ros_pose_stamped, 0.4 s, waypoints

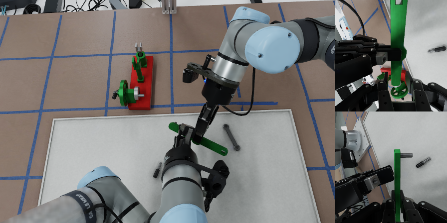R 373 -68 178, -61 35 -71, 61 -35 -71, 11. L 378 -22 187, 74 -4 -67, -61 35 -71, 36. Camera 176 -4 792, 41 2 -91, -2 -100 -4
right_pose: {position: {x: 0.3728, y: -0.0682, z: 0.1784}, orientation: {x: -0.800, y: -0.463, z: 0.192, w: 0.330}}
right_gripper: {position: 0.0112}
left_pose: {position: {x: 0.3783, y: -0.0221, z: 0.1869}, orientation: {x: -0.514, y: 0.754, z: -0.247, w: 0.326}}
left_gripper: {position: 0.0355}

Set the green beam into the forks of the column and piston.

right_pose: {position: {x: 0.3730, y: -0.0683, z: 0.1783}, orientation: {x: -0.800, y: -0.463, z: 0.192, w: 0.330}}
right_gripper: {position: 0.0000}
left_pose: {position: {x: 0.3833, y: -0.0233, z: 0.1835}, orientation: {x: -0.513, y: 0.754, z: -0.248, w: 0.326}}
left_gripper: {position: 0.0353}
